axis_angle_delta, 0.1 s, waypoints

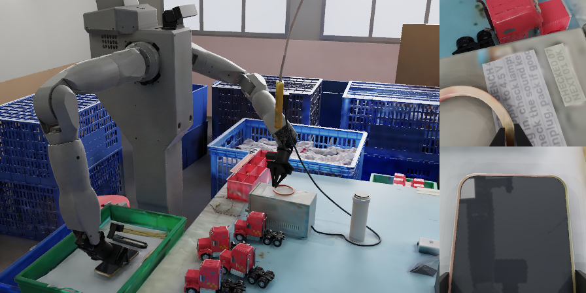R 108 -538 32, 6 65 -76, 100 -10 -1, 79. L 548 -33 174, -7 -69 -73, -96 24 -13, 6. Camera 923 -1714 962, -32 88 -34, 94 34 0

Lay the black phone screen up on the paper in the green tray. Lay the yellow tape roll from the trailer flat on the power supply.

right position: -0.1 0.0 -0.6; rotation: -0.38 0.44 0.81 0.7; gripper: 3.8
left position: 0.1 -0.2 0.2; rotation: -0.40 -0.42 -0.82 1.0; gripper: 0.4
